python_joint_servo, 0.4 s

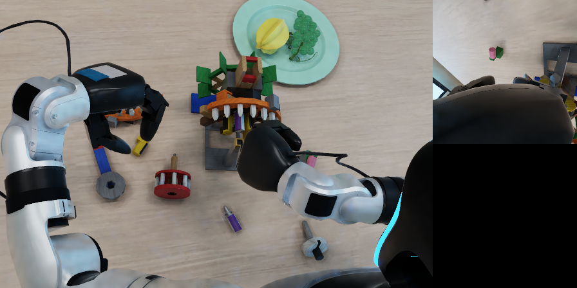R joints -64 -32 71 -22 -90 3 58, 262 -24 128, 36 -57 -74, 33 82 -47, 24, tips -34 69 133, -34 99 125, -59 42 53. L joints -40 52 7 23 3 -41 -62, 256 206 183, -50 -37 -78, 59 -81 0, 20, tips 24 70 118, 25 98 120, 54 44 49. Camera 6 210 728, 41 -20 -89, -6 -98 19
right.servo_j([-1.109, -0.558, 1.242, -0.378, -1.573, 0.053, 1.021])
right.gripper.move(0.024)
right.move_thumb(-0.034, 0.069, 0.133)
right.move_index(-0.034, 0.099, 0.125)
right.move_middle(-0.059, 0.042, 0.053)
left.servo_j([-0.703, 0.906, 0.129, 0.400, 0.055, -0.712, -1.086])
left.gripper.move(0.020)
left.move_thumb(0.024, 0.070, 0.118)
left.move_index(0.025, 0.098, 0.120)
left.move_middle(0.054, 0.044, 0.049)

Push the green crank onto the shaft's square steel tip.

right.servo_j([-0.816, -0.765, 1.306, -0.424, -1.912, 0.354, 0.695])
right.gripper.move(0.031)
right.move_index(-0.034, 0.098, 0.125)
left.gripper.move(0.026)
left.move_index(0.024, 0.097, 0.120)
